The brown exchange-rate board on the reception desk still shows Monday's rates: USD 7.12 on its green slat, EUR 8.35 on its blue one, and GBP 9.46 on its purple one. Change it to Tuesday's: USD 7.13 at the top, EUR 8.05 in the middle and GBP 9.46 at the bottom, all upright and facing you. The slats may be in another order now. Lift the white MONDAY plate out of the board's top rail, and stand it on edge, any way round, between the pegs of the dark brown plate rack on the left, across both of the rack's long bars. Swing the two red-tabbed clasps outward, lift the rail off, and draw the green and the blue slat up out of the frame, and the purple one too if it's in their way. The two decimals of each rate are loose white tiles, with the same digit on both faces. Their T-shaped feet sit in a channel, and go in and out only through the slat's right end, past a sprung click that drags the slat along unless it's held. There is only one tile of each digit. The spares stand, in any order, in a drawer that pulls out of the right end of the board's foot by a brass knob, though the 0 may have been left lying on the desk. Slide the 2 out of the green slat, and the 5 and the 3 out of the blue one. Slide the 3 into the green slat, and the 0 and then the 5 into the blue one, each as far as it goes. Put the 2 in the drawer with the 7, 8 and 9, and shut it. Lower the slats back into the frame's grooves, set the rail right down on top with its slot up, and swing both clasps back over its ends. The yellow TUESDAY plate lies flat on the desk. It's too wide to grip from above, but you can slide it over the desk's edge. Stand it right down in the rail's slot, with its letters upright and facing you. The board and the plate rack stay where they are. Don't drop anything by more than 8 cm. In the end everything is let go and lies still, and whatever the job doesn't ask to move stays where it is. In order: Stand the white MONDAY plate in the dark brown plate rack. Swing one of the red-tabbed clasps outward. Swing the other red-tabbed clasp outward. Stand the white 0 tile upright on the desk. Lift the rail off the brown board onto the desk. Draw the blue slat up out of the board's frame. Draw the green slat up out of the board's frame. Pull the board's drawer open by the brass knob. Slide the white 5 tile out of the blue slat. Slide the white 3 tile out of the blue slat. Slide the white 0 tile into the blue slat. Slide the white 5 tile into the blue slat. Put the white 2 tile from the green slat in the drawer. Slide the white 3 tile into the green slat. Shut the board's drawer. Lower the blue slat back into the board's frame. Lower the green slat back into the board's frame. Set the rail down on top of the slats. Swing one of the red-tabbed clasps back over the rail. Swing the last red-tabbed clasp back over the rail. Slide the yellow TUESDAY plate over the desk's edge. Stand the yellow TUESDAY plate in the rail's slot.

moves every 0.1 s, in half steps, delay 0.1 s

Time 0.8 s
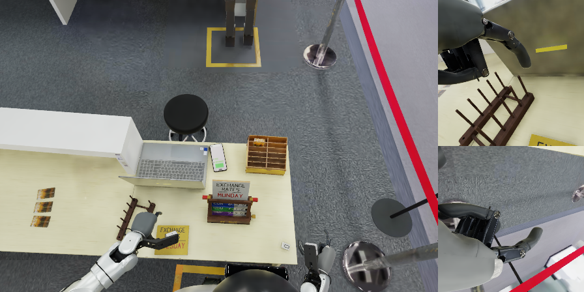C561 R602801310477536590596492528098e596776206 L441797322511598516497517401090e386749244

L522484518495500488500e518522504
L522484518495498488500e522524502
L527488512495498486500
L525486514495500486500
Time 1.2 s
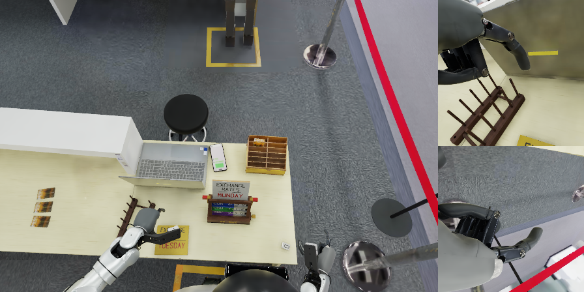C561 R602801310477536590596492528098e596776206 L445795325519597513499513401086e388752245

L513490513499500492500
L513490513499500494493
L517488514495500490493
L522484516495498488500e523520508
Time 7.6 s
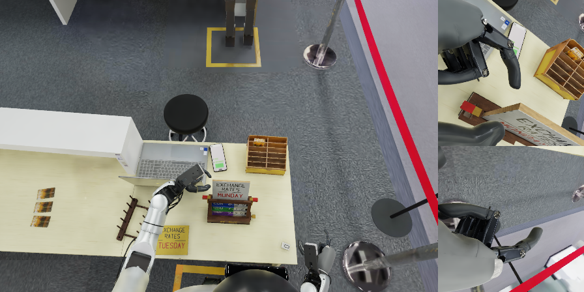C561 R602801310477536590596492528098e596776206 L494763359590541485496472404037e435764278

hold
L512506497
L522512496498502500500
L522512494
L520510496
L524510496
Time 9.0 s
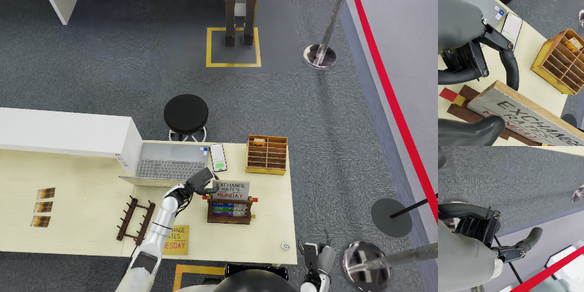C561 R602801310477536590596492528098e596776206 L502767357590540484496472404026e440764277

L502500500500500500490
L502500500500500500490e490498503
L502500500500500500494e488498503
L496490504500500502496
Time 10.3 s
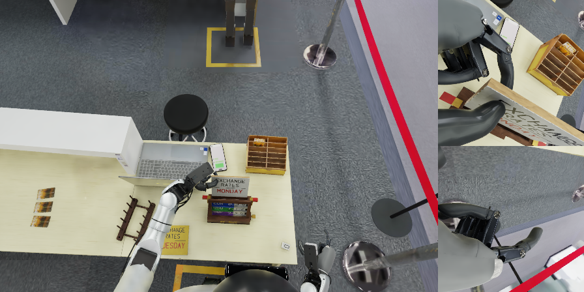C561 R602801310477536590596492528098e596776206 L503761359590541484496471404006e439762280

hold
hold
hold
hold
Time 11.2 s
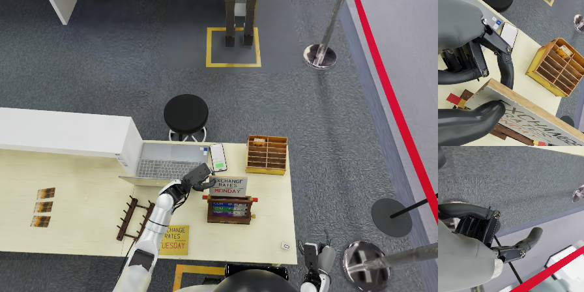C561 R602801310477536590596492528098e596776206 L500757358590541485495475403006e437763279

L473490490504500504497
L475492490
L473492490504500504497
L473492490504500504497e467498495
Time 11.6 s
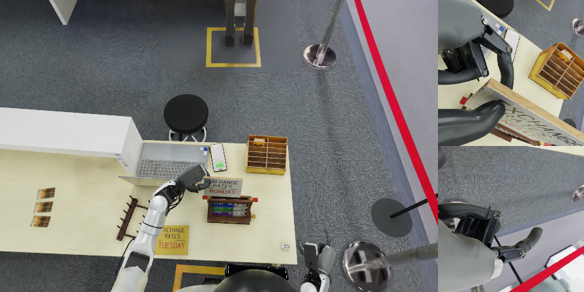C561 R602801310477536590596492528098e596776206 L495755356589543486495478403006e432763278

L473492490504500504497e464496497
L469494491505500508497
L471494491505500506497
L473492490505502506497
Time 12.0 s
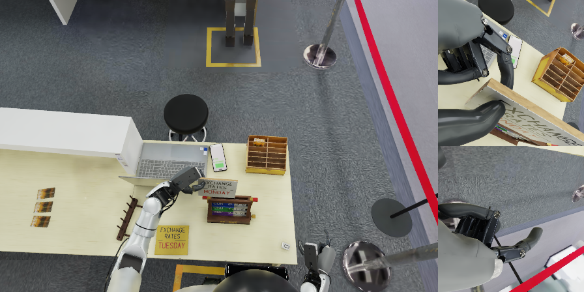C561 R602801310477536590596492528098e596776206 L490752354588546487496481402006e427763277

L473492490505502506497
L471492491505500506497
L479498494
L479500494501500506497e466490499
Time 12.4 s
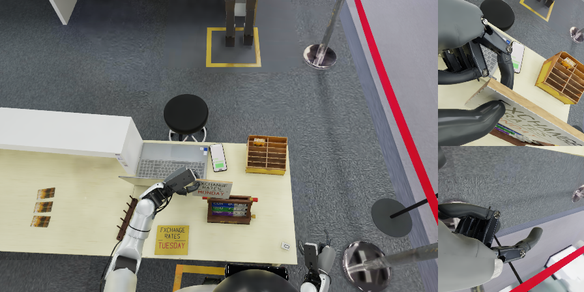C561 R602801310477536590596492528098e596776206 L485750352586549488495485401006e422762276

L475500492503502508497e458486500
L465500495505500512497
L467498493505502512497
L469498491505502512497
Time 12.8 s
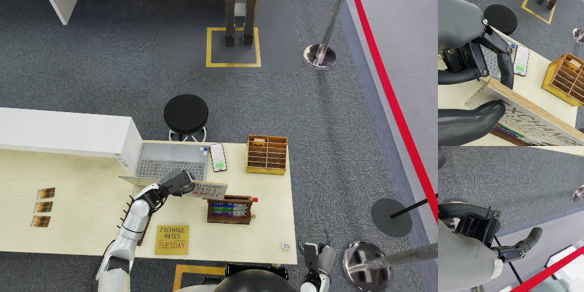C561 R602801310477536590596492528098e596776206 L481750350583554488495487401006e416760275

L476500496503500508497
L477506494501502508497e464482499
L473508492503502512497e456476498
L464504497505500516497
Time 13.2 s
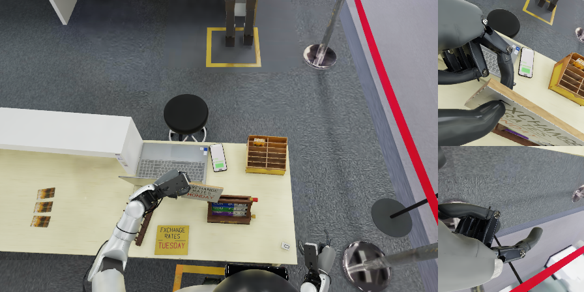C561 R602801310477536590596492528098e596776206 L476750349580559487493488401006e410758275

L465502495505502516497
L473504494503504514497
L473506494503502514497
L473510494503502516497e464472499
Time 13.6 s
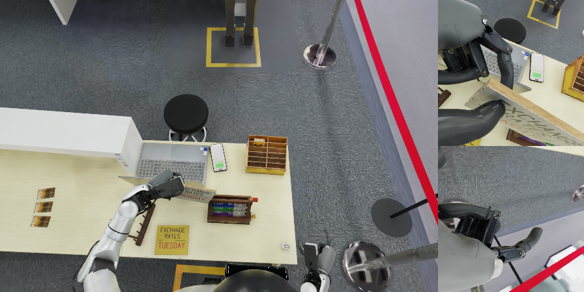C561 R602801310477536590596492528098e596776206 L470751348573567488493491401006e404754274

L471512495504504518497e460468500
L464506499504502518497
L474504498503502514497
L478510496503502514497
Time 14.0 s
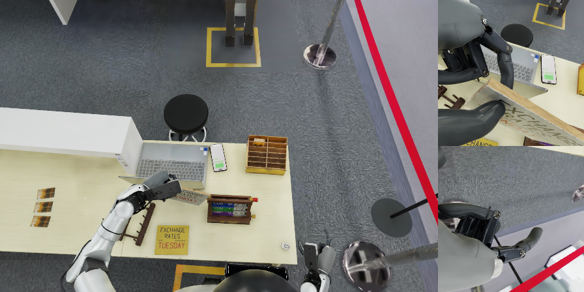C561 R602801310477536590596492528098e596776206 L465753347565575488491492401006e397749274

L475512494503502516497
L473514494502502518497e472472499
L471514495502504518497e472470499
L472504501503502514497
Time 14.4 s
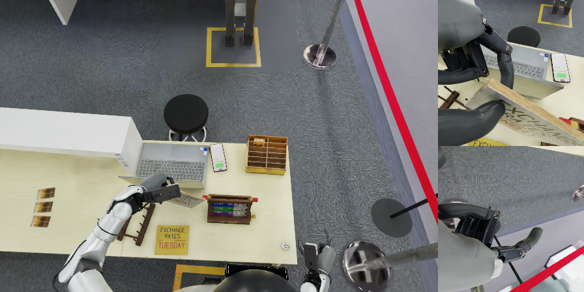C561 R602801310477536590596492528098e596776206 L461756345556582488490492401006e394746273

L476508498503502514497
L475514494502502518497
L473514494502502518497
L474512496504504518497
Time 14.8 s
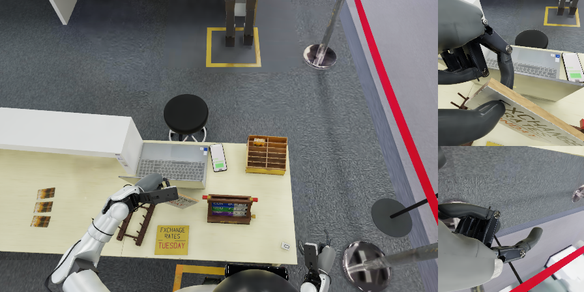C561 R602801310477536590596492528098e596776206 L456758344547587488489493401006e390743273

L480510498503504514497e484478499
L478510498501502514497e484478499
L472508499504502518497
L472510497504502518497
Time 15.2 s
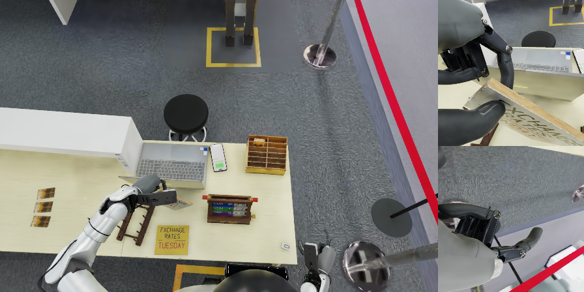C561 R602801310477536590596492528098e596776206 L452760344537592489487493401006e388739272

L473512494502502518497
L478510496501502514497
L478510498503502514497
L476512496504504518497
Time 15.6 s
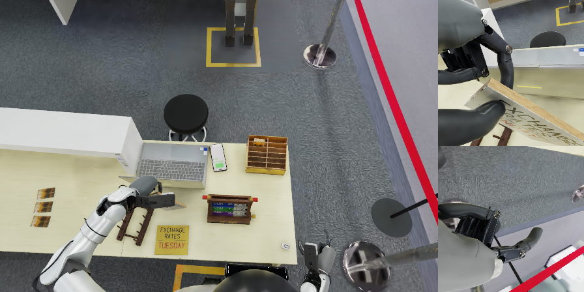C561 R602801310477536590596492528098e596776206 L447762343526596490486493401006e386737271

L473514494502504518497
L473512494502502518497
L480510496501502514497
L478510498501502514497
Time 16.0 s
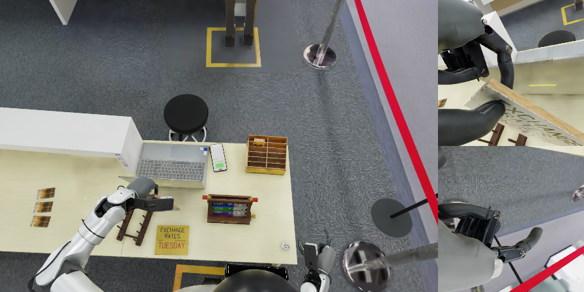C561 R602801310477536590596492528098e596776206 L442765342515598491484493401006e384735270

L476512496503504516497
L473512494504504518497
L471514495502502518497
L478510496501502514497
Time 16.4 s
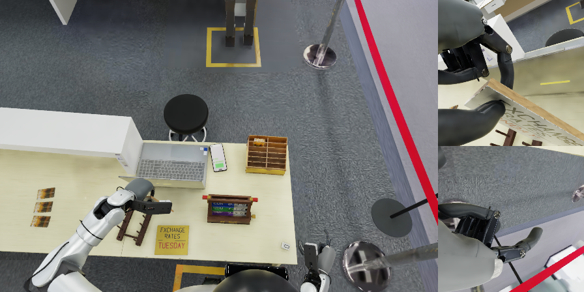C561 R602801310477536590596492528098e596776206 L438767341505600492483493402006e383733270

L480508496501502514497
L476512496501502516497
L474514496504504518497
L473512494504504518497
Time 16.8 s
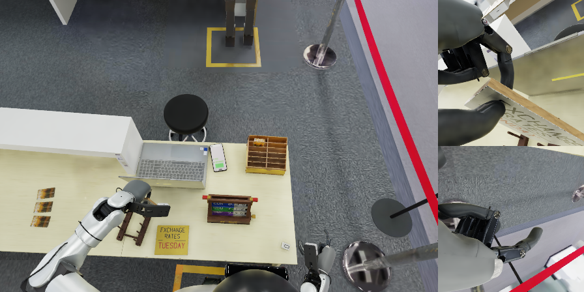C561 R602801310477536590596492528098e596776206 L433770340492600494482492402006e381732269

L480508496501502514497
L478510496501502514497
L476512496501502516497
L471512495502502518497
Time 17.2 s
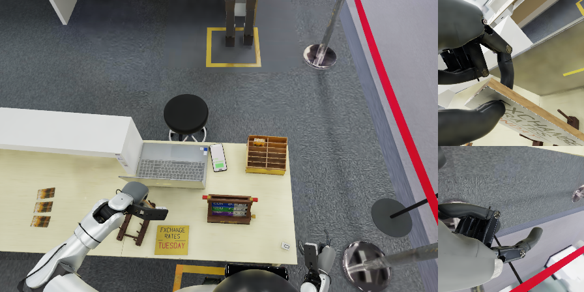C561 R602801310477536590596492528098e596776206 L429772339483598495480492402006e380730268

L473512494504504518497
L480510496503502514497
L480512496501502514497
L476516496501502516497
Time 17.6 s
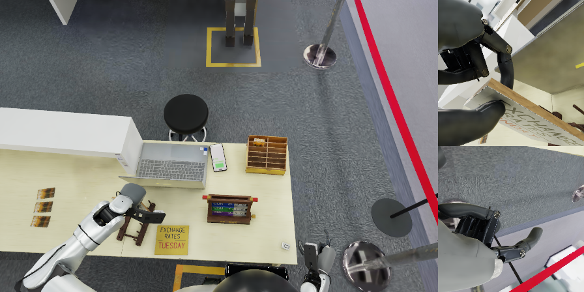C561 R602801310477536590596492528098e596776206 L424775338471596498479491403006e379729267

L473514494501502516497
L473514494502502518497
L482510496501502512497e501510492
L488514499501502506497e503514494
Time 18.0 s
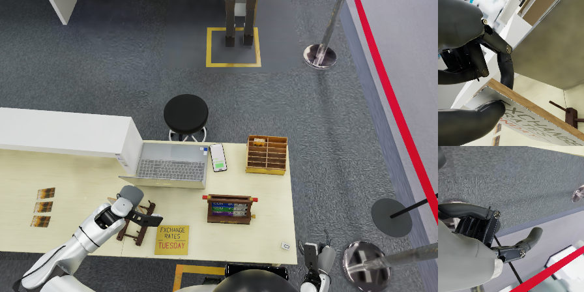C561 R602801310477536590596492528098e596776206 L419778337460592500478491403006e379729266

L493532493499502506497
L491534495499500508497
L492520499
L496520500
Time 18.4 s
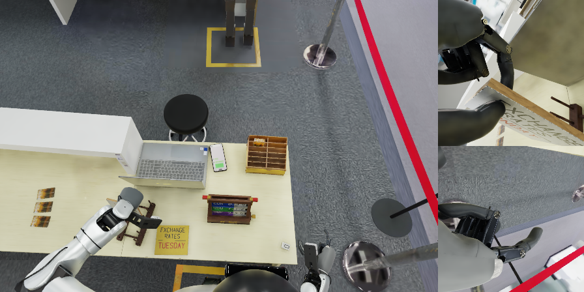C561 R602801310477536590596492528098e596776206 L418782337456590500477489403006e379731265

L498528500
L500532498
L500528498
L500528498
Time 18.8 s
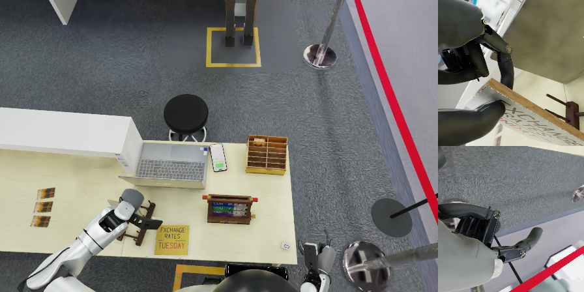C561 R602801310477536590596492528098e596776206 L417787337456590501478490403006e380733265

L500530498
L500532498
L500530500
L500520500
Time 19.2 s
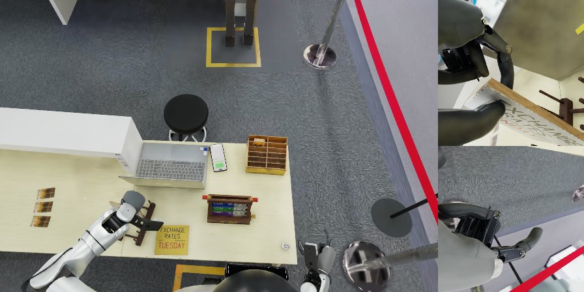C561 R602801310477536590596492528098e596776206 L417792337456590501478490403006e381734265

L500518500
L498520498
L500524498
L500522498
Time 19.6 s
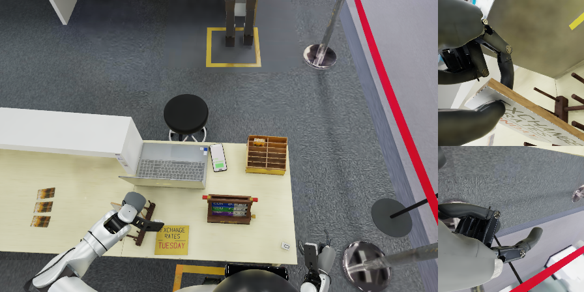C561 R602801310477536590596492528098e596776206 L417795337456590501478490403006e382736265

L500520498
L498518498
L498514500
L500512500
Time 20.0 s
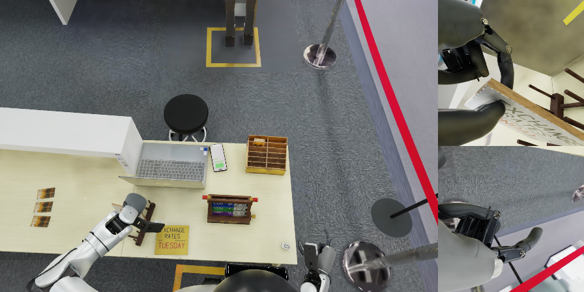C561 R602801310477536590596492528098e596776206 L417799337456590501478490403006e383738265

L500512500
L500514498
L500512498
L498512498
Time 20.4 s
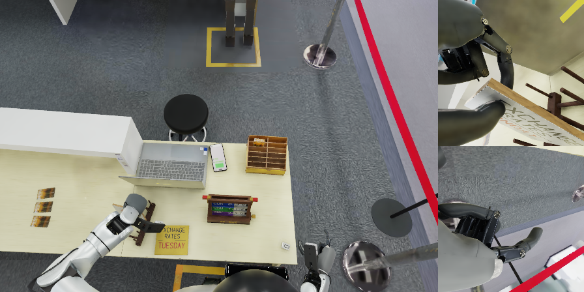C561 R602801310477536590596492528098e596776206 L417801337456590501478490403006e384739265

L498512500
L498512498
L500510498
L500510498
